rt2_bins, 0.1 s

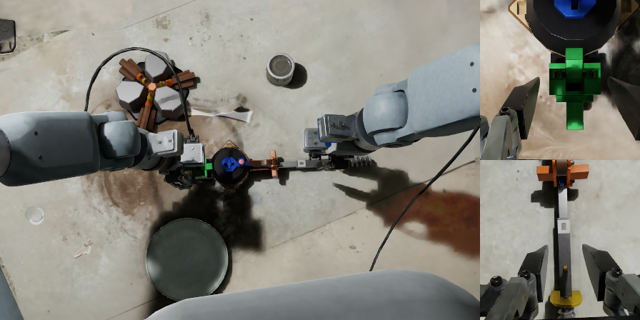R 333 -172 73, 2 29 -96, 100 -10 -1, 33. L 355 75 33, -3 -43 -90, -100 9 0, 61. Camera 117 19 1204, 20 -3 -98, -14 -99 0

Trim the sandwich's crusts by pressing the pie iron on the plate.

0 128 127 125 128 128 128 169 128 129 129 137 127 129 99
